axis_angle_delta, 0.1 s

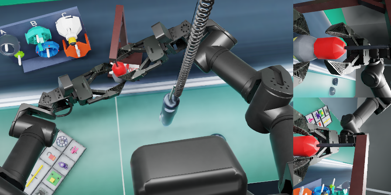R 465 102 228, -23 91 -34, 97 24 0, 51. L 466 92 177, 36 -92 -16, -93 -36 -3, 54. Camera 69 50 1217, 29 -3 -96, -11 -99 0

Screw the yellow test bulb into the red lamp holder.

right position: 0.0 0.0 0.0; rotation: -0.38 0.31 -0.87 0.2; gripper: 5.0
left position: 0.2 0.2 0.0; rotation: -0.15 0.08 0.98 0.4; gripper: 4.1
